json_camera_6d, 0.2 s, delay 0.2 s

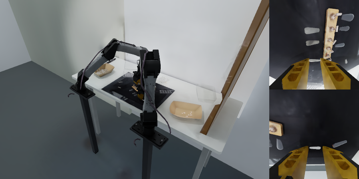R 66 67 1216, 0 83 56, 77 36 -53, 34. L 30 -50 1359, -17 88 44, -83 11 -55, 26. Camera 777, -1 -81 -58
{"right": {"position": [0.066, 0.067, 1.216], "rotation": [0.642, -0.433, 0.633, 0.767, 0.363, -0.529], "gripper": 0.034}, "left": {"position": [0.030, -0.050, 1.359], "rotation": [0.535, 0.458, -0.710, -0.827, 0.110, -0.552], "gripper": 0.026}}

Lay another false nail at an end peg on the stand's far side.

{"right": {"position": [0.066, 0.070, 1.217], "rotation": [0.642, -0.424, 0.639, 0.767, 0.353, -0.536], "gripper": 0.034}, "left": {"position": [0.028, -0.046, 1.361], "rotation": [0.537, 0.460, -0.707, -0.824, 0.108, -0.556], "gripper": 0.022}}
